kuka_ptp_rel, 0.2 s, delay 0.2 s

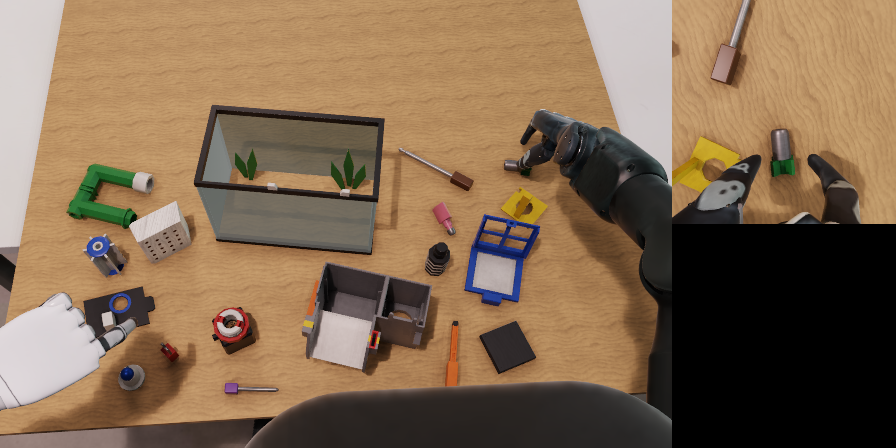R joints -80 -33 118 54 62 18 3, 641 -286 58, 8 21 -97, 95 -32 1, 35, tips 11 91 175, 12 143 182, -3 97 122, -22 100 124, -41 101 123. L joints -59 102 -83 -37 42 -2 18, 322 275 219, 52 -14 -84, 32 -88 35, 54, tips -10 86 177, -11 154 186, 4 98 123, 23 100 124, 41 103 123. Camera 109 34 886, 45 -2 -89, -5 -100 0

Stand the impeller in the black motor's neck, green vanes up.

R: PTP_REL {A1 0.84, A2 0.64, A3 0.01, A4 1.08, A5 0.08, A6 -0.51, A7 -0.16}
R: GRIP(33.0)
L: GRIP(52.3)
